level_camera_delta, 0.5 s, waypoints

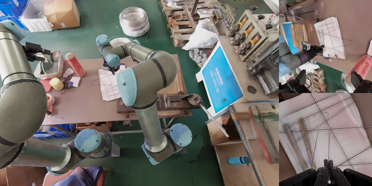R -206 853 627, 3 100 -2, -98 3 18, 3. L -508 554 518, 64 70 30, -75 66 7, 88. Camera 935, 0 89 46, 100 0 0

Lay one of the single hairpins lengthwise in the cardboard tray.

R695464503501483504497 L500500500
